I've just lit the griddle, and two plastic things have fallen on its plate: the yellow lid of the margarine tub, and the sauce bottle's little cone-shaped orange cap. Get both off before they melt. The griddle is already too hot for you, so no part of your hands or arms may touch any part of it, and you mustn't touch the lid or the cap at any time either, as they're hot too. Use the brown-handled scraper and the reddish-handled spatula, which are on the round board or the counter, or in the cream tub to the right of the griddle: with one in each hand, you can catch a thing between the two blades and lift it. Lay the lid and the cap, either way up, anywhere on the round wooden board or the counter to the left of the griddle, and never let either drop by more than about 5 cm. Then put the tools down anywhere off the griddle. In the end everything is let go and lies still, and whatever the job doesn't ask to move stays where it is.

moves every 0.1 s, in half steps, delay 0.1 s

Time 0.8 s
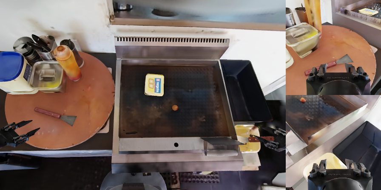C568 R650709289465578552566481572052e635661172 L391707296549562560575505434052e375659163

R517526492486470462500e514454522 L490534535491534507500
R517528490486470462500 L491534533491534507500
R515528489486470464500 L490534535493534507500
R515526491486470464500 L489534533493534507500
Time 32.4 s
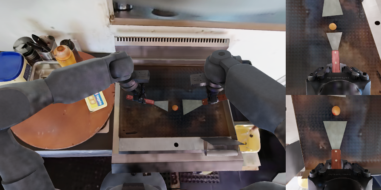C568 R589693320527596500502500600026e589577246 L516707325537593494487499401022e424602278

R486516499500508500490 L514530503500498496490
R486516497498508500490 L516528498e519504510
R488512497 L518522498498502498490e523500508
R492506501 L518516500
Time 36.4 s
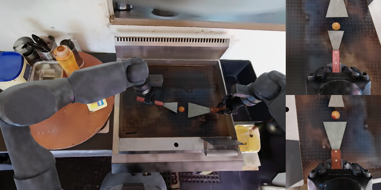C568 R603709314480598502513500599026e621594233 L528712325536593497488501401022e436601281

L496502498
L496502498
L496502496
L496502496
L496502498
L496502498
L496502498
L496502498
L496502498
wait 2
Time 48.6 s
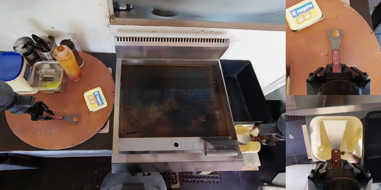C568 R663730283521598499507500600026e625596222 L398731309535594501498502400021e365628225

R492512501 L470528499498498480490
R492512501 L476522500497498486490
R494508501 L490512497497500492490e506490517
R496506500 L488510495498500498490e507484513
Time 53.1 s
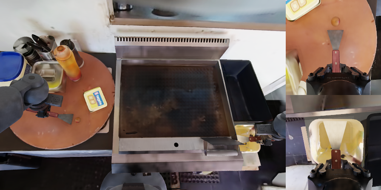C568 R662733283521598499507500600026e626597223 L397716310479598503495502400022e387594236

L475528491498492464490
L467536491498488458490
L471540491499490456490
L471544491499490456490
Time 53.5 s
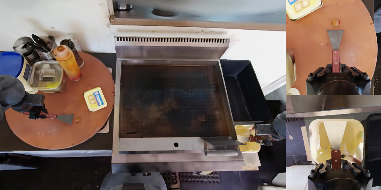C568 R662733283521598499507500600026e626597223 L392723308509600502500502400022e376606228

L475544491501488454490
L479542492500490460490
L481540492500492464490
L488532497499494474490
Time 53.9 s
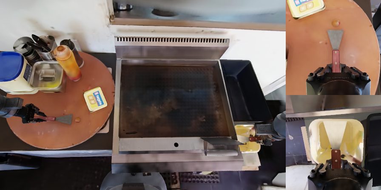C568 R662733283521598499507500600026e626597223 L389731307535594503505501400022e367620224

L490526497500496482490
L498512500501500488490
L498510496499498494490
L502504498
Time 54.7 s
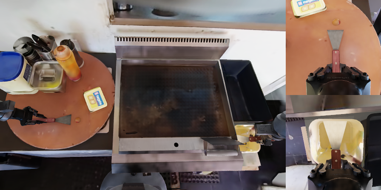C568 R662733283521598499507500600026e626597223 L387736306546589504508500400022e365627224

hold
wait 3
R500500500500500500526 L502500500500500500531
R500500500500500500526 L502500500500500500531
R500500500500500500522 L500500500500500500526
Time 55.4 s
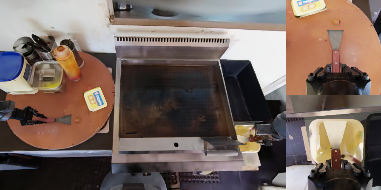C568 R662733283521598499507500600036e626597223 L388736306546589504508500400033e365627224

R500500500500500500507 L500500500500500500509
hold
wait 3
R500494500 L500494500
R502486500 L500488500
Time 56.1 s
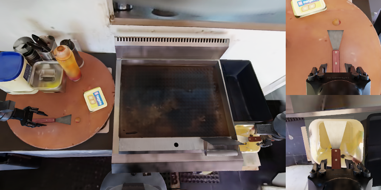C568 R662732283521598499507500600050e625596222 L388735306546588504508501400050e365627224

R504470502 L496476498
R508458503 L495468493
R511446507 L492458495
R514438505 L492454495e510466499
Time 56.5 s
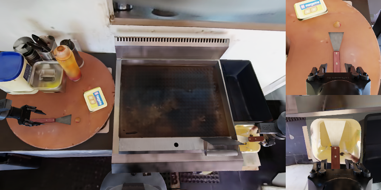C568 R662727284520598499506500600050e624594221 L387730307547588505508501400050e366625223

R513442507 L492456497e514462503
R512448505 L488462495
R508464503 L493476493
R508474503 L494484495
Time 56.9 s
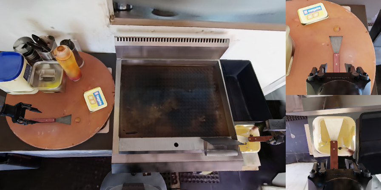C568 R664716285521598499506500600050e621590219 L385722307546588505508501400050e367619222

R502488500 L499492494e509480507
R502494500 L499496494e509482509
L496500498
hold
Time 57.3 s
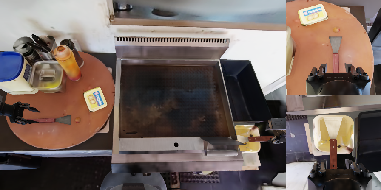C568 R665714285521598499506500600050e620590218 L385721306546589504508501400050e368617223

hold
hold
hold
hold
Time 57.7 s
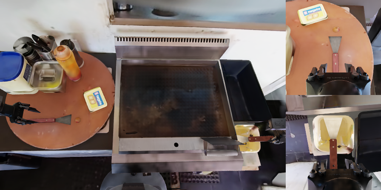C568 R665714285521598499507500600050e620590218 L385721306546589504508500400050e368617223

hold
hold
hold
hold
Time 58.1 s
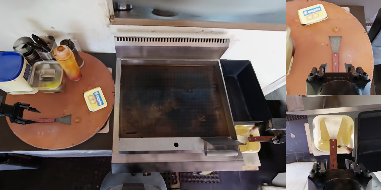C568 R665714285521598499507500600050e620589218 L385721306546589504508501400050e368617223

hold
hold
hold
hold
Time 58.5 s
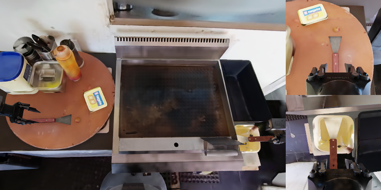C568 R665714285521598499507500600050e620589218 L385721306546589504508501400050e368617223

done
